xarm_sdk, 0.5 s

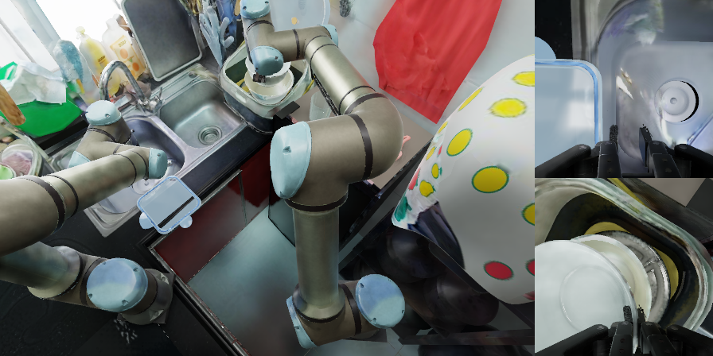R 699 9 214, 22 -4 -97, -96 17 -23, 6. L 384 396 57, 0 0 -100, 66 75 0, 24. Camera -107 -45 970, 48 2 -88, 6 -100 1
right.set_servo_cartesian([698.6, 9.0, 213.9, -166.9, -0.3, -100.2])
right.set_gripper_position(59)
left.set_servo_cartesian([383.6, 395.9, 56.6, -179.9, -0.2, 138.4])
left.set_gripper_position(233)

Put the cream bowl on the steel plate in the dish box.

right.set_servo_cartesian([706.2, 3.7, 186.0, -167.2, -0.3, -100.2])
right.set_gripper_position(0)
left.set_servo_cartesian([383.3, 395.9, 56.5, -179.9, -0.2, 138.3])
left.set_gripper_position(236)
